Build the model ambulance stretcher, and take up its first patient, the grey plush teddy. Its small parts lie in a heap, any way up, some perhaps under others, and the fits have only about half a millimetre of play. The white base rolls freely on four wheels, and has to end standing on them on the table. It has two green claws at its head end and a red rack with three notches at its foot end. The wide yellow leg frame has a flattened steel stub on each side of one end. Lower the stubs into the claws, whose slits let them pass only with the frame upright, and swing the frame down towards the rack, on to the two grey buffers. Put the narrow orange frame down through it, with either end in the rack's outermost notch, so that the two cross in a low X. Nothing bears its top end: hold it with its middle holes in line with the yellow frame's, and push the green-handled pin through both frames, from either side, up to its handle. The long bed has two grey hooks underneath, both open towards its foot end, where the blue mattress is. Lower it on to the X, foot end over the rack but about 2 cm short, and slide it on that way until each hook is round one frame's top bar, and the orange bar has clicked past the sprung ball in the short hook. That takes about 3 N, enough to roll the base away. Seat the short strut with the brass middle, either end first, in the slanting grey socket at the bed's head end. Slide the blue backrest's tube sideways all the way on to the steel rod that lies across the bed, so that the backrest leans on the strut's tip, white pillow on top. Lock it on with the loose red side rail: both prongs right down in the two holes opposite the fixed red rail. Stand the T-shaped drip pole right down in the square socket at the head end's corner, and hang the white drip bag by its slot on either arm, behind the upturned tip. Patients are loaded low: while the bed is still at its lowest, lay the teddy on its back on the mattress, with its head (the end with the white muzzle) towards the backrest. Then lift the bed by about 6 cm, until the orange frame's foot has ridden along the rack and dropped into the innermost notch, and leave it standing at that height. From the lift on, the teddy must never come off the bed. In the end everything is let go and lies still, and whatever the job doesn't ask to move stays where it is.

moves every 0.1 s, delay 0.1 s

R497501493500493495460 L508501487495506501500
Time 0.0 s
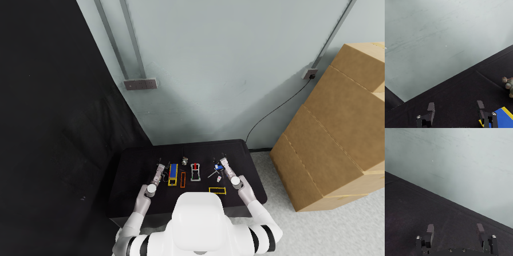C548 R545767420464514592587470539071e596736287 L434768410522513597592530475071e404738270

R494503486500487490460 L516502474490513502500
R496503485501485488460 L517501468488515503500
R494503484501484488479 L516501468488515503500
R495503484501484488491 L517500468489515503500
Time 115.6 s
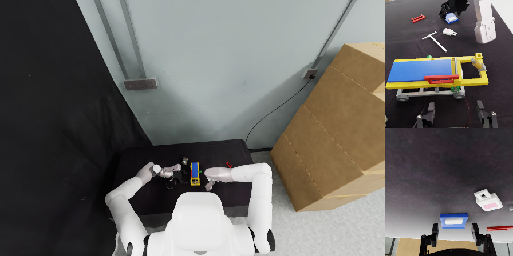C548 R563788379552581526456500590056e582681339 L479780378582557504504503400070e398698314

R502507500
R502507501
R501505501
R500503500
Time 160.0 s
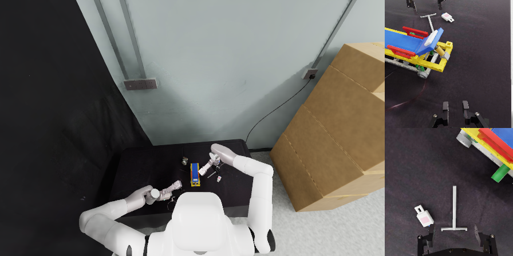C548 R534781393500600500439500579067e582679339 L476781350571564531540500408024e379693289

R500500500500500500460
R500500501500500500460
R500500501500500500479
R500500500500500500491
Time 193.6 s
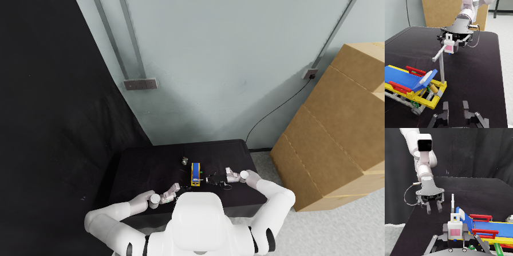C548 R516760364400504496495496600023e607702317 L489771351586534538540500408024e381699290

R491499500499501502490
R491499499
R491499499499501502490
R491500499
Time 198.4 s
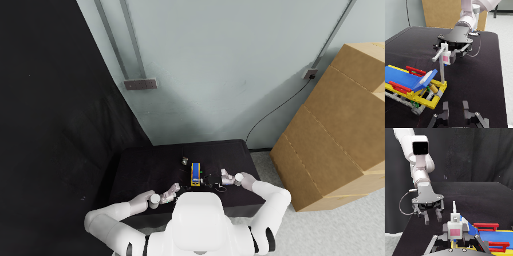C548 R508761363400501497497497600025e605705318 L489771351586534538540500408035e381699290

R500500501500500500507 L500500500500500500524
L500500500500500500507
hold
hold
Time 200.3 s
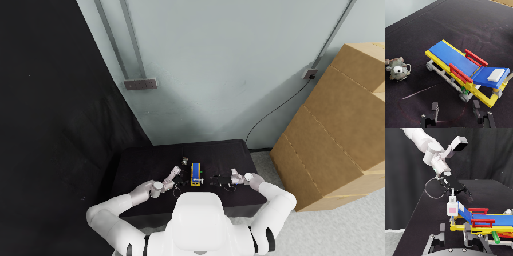C548 R525761364400501497497497600032e608705314 L475774379559559555572494430059e383696297

Re501504496 L495497530497492504500e509506513
L494501533495489504500
L496500530496492504500
L498498532496492505500
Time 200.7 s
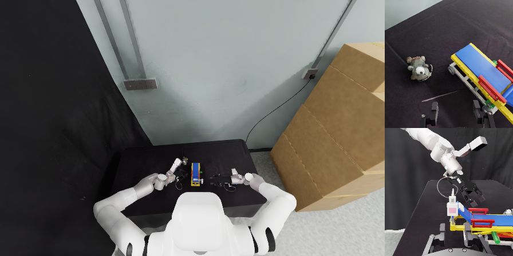C548 R525761364400501497497497600032e609705313 L473775390548566557580494440059e388698304

L496499536495490505500
L500497535497492504500
L500498535497492505500
L501499535496492505500
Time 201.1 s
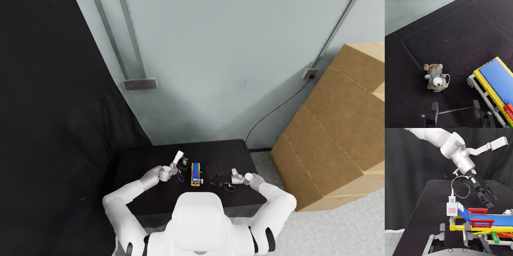C548 R525761364400501497497497600032e609705313 L472776403534574558588497452059e396699312

L503497534497493503500
L501497522498495502500e517505512
L501499517498496502500e515505509
L501501516498496502500
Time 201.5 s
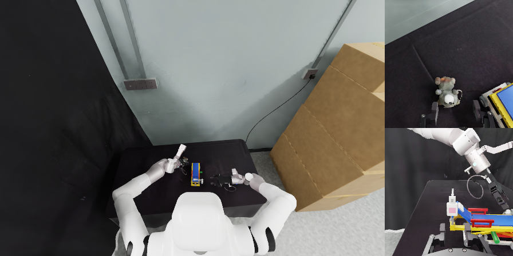C548 R525761364400501497497497600032e609705313 L473775414527578557591499459059e405700319

L502500516498496502500
L501499514499497501500
L500498512499498501500
L500499509499498501500
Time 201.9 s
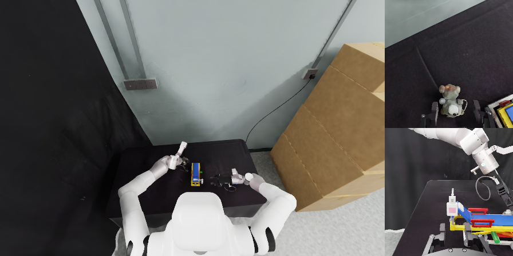C548 R525761364400501497497497600032e609705313 L473776418522580556593500463059e410700322

L501497510500498501500
L500498509499498501500
L500498509499498501500
L500498508
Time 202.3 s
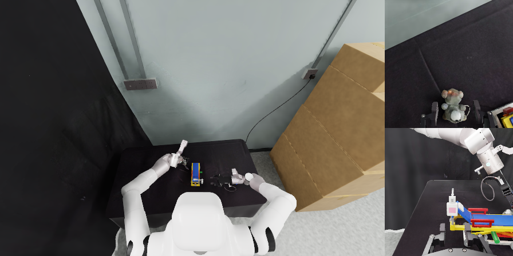C548 R525761364400501497497497600032e609705313 L474776422520581555594501465059e413700324

L500498504
L499498502
L500499501
hold
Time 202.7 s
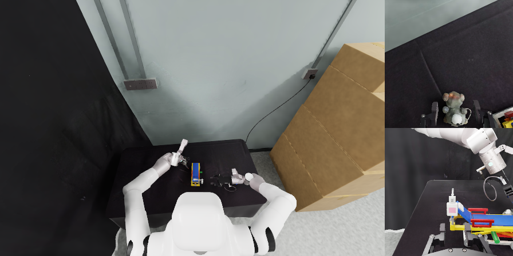C548 R525761364400501497497497600032e609705313 L474776423519581556594501466059e415701325

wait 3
L500508504
L501515506
L501519503
L501514501
L501512501
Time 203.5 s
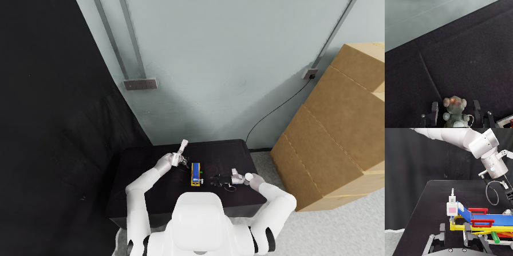C548 R525761364400501497497497600032e609705313 L474781425520581556594501466059e418702326

L501511501
L501511500
L500510501
L500509500
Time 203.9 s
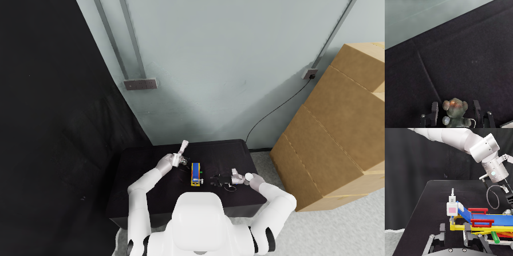C548 R525761364400501497497497600032e609705313 L475784426520580556594501466059e421703326

L501509500
L501509500
L501507500
L500505499
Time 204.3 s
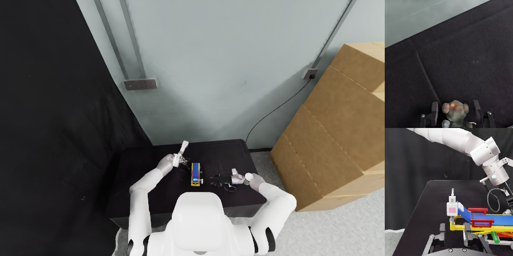C548 R525761364400501497497497600032e609705313 L475786427520581556594501466059e422704327

L500503499
L500502498
L500502498
L500502499
hold
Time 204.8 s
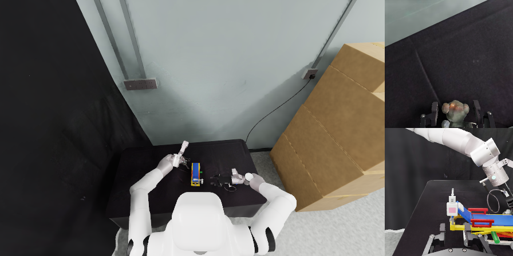C548 R525761364400501497497497600032e609705313 L475787426520581556594501466059e423704327

hold
hold
hold
L500500500500499500461
L500500500500499500461
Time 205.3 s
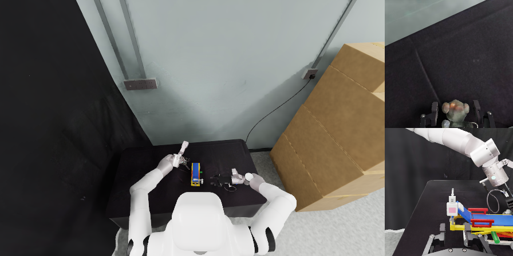C548 R525761364400501497497497600032e609705313 L475787426519581556594501466053e423704327

L501499500500500499474
L501499500500500499486
L500499500500500500486
L500499500500500500486
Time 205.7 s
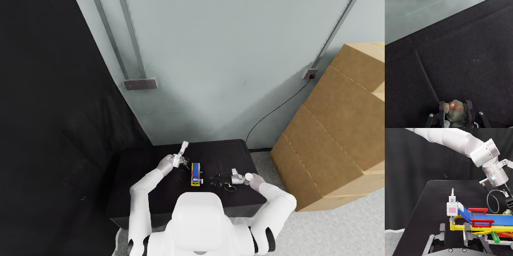C548 R525761364400501497497497600032e609705313 L475787426520581556594501466035e422704327

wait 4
L500494500
L500487500
L500476502
L500470502
L500479502
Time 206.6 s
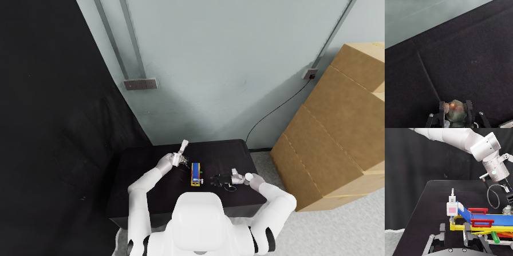C548 R525761364400501497497497600032e609705313 L475781426519581555594501466035e420702327

L500492502
hold
hold
L510488490500496500490
L521476480501492500490
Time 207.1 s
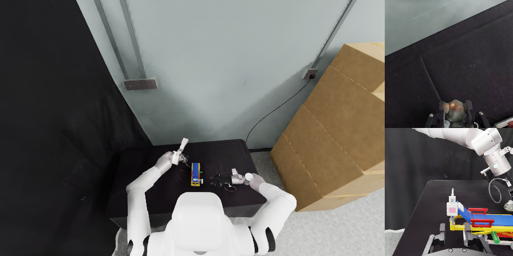C548 R525761364400501497497497600032e609705313 L474776425516581556595502470035e418701326

L533472473501492499490
L533476471501492499490
L531481473501493499490
L530486474500493499490
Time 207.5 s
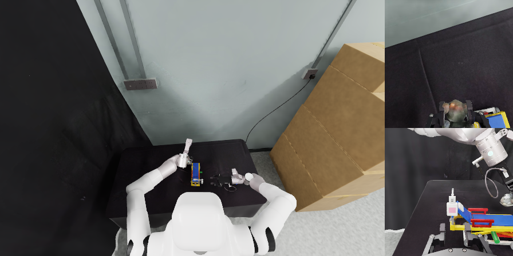C548 R525761364400501497497497600032e609705313 L485765414509580560598502483035e418703326

L524490479500494499490
L522495483501496499490
L517499485501496500490
L516502486500497500490
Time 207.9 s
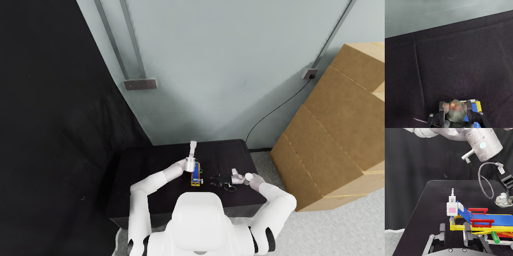C548 R525761364400501497497497600032e609705313 L493763407504579561600502492035e422705326

L513501489500497499490
L509501492
L506504495
L503507498
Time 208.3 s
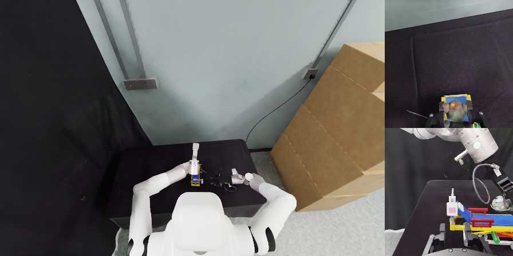C548 R525761364400501497497497600032e609705313 L496763404503579561600501494035e424707326

L502509498e502494503
L501510499499499501490e502493504
L499507501
L500505501
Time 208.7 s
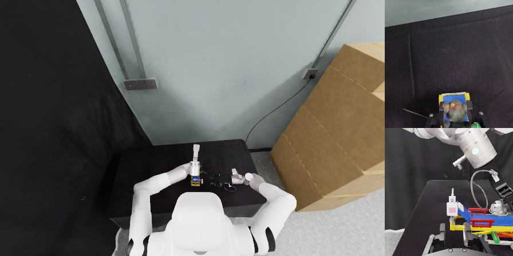C548 R525761364400501497497497600032e609705313 L497766403502580561600501495035e425706327

L499504500
L500503500
hold
hold
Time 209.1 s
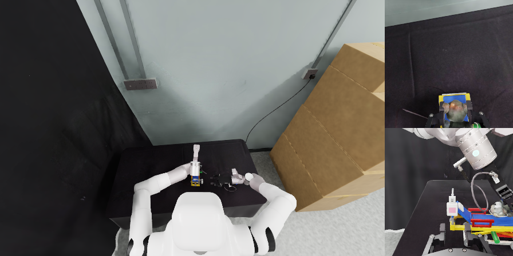C548 R525761364400501497497497600032e609705313 L497767403502580561600502495035e426706327

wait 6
L500503500
L500506500501499501490
L500505499
L500504499
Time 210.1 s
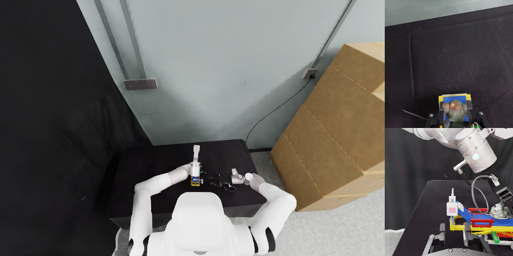C548 R525761364400501497497497600032e609705313 L497769403501579561600502496035e426706327

L499503500e499494502
L499502500e499493502
L499498502
L499498501
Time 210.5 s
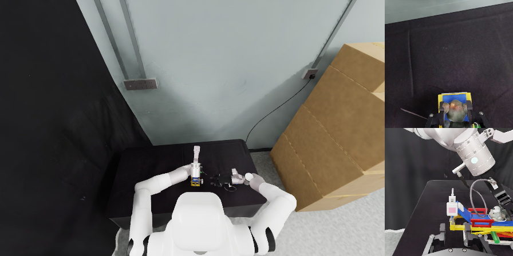C548 R525761364400501497497497600032e609705313 L497770403500579561600503496035e426705327

hold
hold
L500499501500500500536
L500499500500500500536
L500500500500500500526
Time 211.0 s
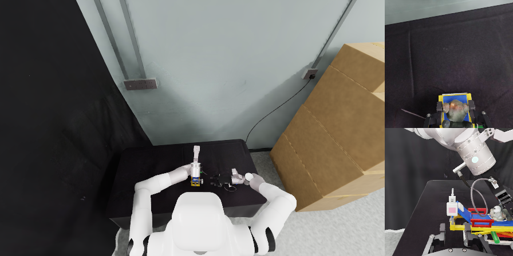C548 R525761364400501497497497600032e609705313 L497769403500579561600503496062e426705327

L500500500500500500508
hold
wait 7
L500494495
L500488491
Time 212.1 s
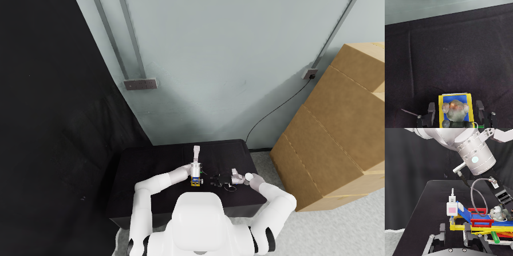C548 R525761364400501497497497600032e609705313 L497769403500579561600503496069e425704327

L502485489500508502500
L501485489500515505500
L499490492501517507500e486479502
L499494496501517507500e489479503
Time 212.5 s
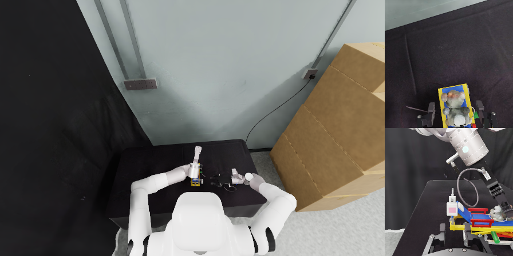C548 R525761364400501497497497600032e609705313 L498764398506579560597508479069e421701327

L498496497501517508500
L498497497500517508500
L499498496500517508500
L499498498500517508500
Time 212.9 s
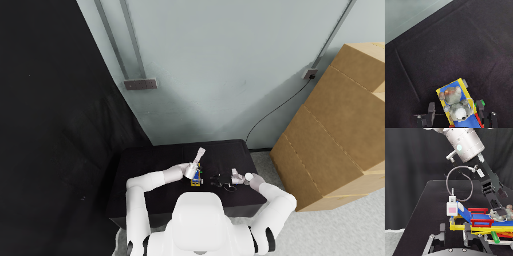C548 R525761364400501497497497600032e609705313 L497763397512580559589518458069e418694328

L499499497500517508500
L498498497500517508500
L499498497500517507500
L499498498500517507500
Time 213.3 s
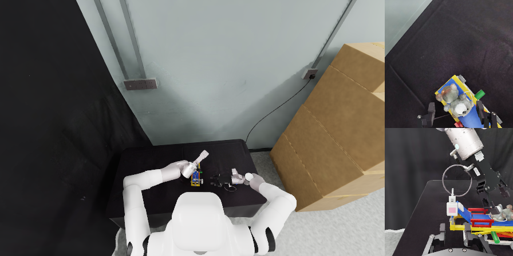C548 R525761364400501497497497600032e609705313 L498763395519582554570528434069e415688328

L498499497500517508500
L498499497501517508500
L498500497500517508500
L498500496500517508500
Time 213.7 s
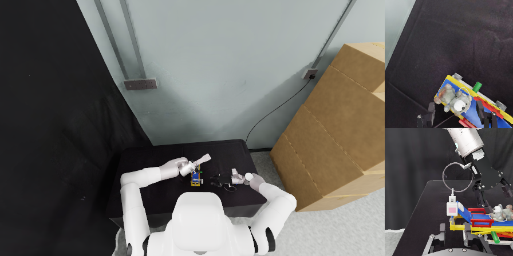C548 R525761364400501497497497600032e609705313 L498763393523584549547534418069e415680329

L498499498501517508500
L499500498500517508500
L499500498500517508500
L498500499501517508500
